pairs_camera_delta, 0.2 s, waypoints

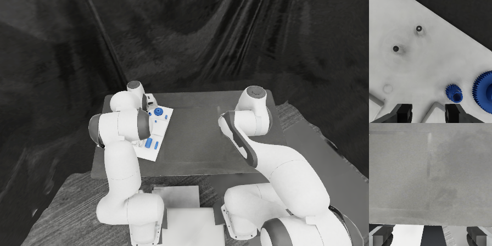R 257 16 986, 0 46 89, 100 -5 3, 78. L -267 -66 1330, 1 49 87, 95 -28 15, 34. Camera 1197, -1 -47 -88

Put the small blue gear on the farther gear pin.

R: grip=+1 | L: position x=+14 y=-6 z=-2 rotation rx=+1.6 ry=+6.6 rz=+12.3 grip=+1
